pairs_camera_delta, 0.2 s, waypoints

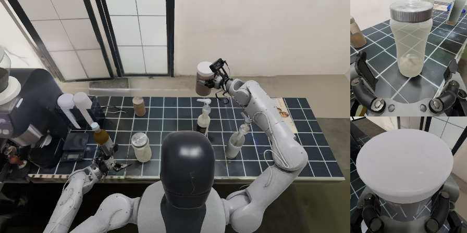R 151 -208 1018, -71 -41 57, 69 -60 41, 95. L -258 194 1034, 77 -48 43, 64 64 -43, 121. Camera 1117, 1 -57 -82

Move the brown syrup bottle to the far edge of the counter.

R: position x=+37 y=+4 z=+12 rotation rx=+0.0 ry=-3.2 rz=-3.3 grip=-11 | L: position x=+0 y=+0 z=+0 rotation rx=+0.0 ry=+0.0 rz=+0.0
